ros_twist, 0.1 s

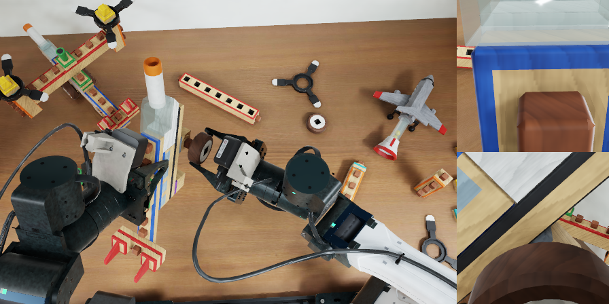R 259 60 319, 51 86 -8, 84 -48 24, 51. L 232 140 343, 71 -49 -51, -51 -85 10, 32. Camera 30 27 893, 36 -1 -93, -5 -100 -1

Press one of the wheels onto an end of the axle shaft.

right_twist: {linear: {x: 0.000, y: 0.003, z: -0.001}, angular: {x: 0.00, y: 0.00, z: 0.00}}
right_gripper: {position: 0.010}
left_twist: {linear: {x: 0.000, y: 0.000, z: 0.000}, angular: {x: 0.00, y: 0.00, z: 0.00}}
left_gripper: {position: 0.000}
